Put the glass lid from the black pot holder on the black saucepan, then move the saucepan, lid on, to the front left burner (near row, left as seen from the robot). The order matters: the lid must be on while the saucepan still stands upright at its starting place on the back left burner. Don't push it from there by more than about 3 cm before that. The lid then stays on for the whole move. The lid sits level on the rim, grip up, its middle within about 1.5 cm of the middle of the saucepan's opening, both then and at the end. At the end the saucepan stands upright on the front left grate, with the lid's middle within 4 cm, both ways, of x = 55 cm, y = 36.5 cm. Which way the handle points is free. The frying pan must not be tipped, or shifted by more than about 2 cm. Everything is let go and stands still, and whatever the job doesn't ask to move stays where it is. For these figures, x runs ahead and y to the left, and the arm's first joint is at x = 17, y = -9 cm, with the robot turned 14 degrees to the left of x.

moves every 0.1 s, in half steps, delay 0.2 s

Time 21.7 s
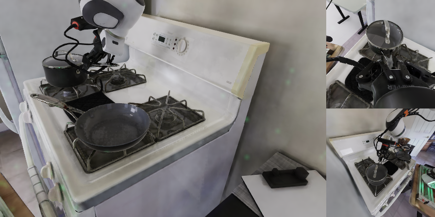C531 R428572448440574532541493591044e419461336

R507520478
R505516482
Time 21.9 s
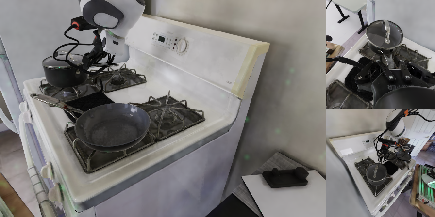C531 R428572448441574532540493591047e419461336

R503510488
R504506494
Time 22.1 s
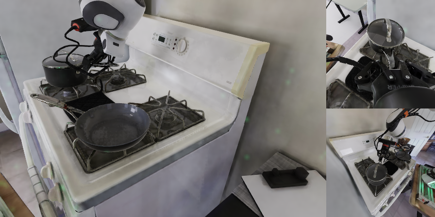C531 R428573447441574531540493591047e419461336

R502504498
R502504500
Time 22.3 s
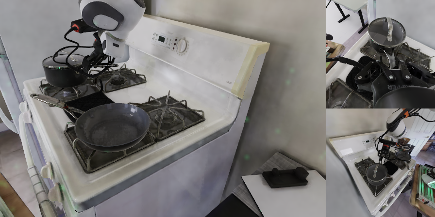C531 R428574446441574531540494591047e419461335

hold
hold
